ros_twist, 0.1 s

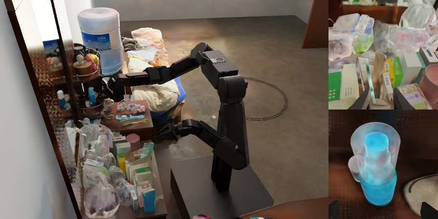R 768 -336 174, 85 -2 -52, -3 -100 0, 78. L 481 148 158, 93 -17 -31, -16 -98 6, 23. Base. Camera 797 1464 1254, -21 -80 -56, -97 25 0

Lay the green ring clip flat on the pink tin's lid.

right_twist: {linear: {x: -0.185, y: 0.046, z: 0.013}, angular: {x: 0.03, y: -0.18, z: 0.09}}
right_gripper: {position: 0.079}
left_twist: {linear: {x: 0.000, y: 0.000, z: 0.000}, angular: {x: 0.00, y: 0.00, z: 0.00}}
left_gripper: {position: 0.023}
cmd_vel: {linear: {x: 0.000, y: 0.000}, angular: {z: 0.00}}
